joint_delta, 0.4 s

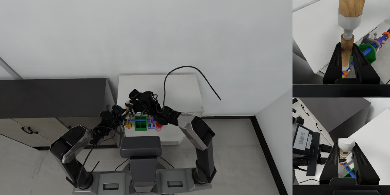R joints 48 114 -83 -5 5 3, 348 72 194, 51 74 -44, 78 -61 -13, 22. L joints -35 102 -28 -55 -2 5, 340 86 110, 73 -57 -38, -63 -78 -5, 18. Camera -81 -7 958, 52 -3 -86, -4 -100 1

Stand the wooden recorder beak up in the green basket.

R501505498504499501478 L499499501500505510482
